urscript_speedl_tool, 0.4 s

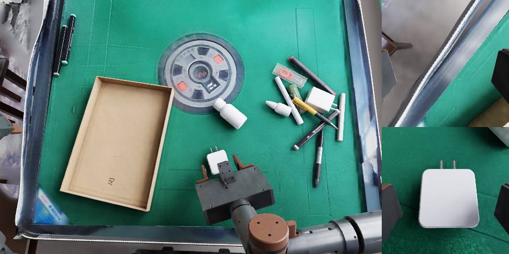R 49 715 75, -20 75 63, 95 0 30, 72. L -464 666 136, 0 96 26, 77 -17 61, 72. Camera 758, -3 97 24, 100 3 0

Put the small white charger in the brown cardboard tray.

speedl(in_tool([-0.005, 0.003, 0.015, 0.00, 0.00, 0.00]), a=5) # right
rq_move(1) # right
speedl(in_tool([0.000, 0.000, 0.000, 0.00, 0.00, 0.00]), a=5) # left
rq_move(0) # left
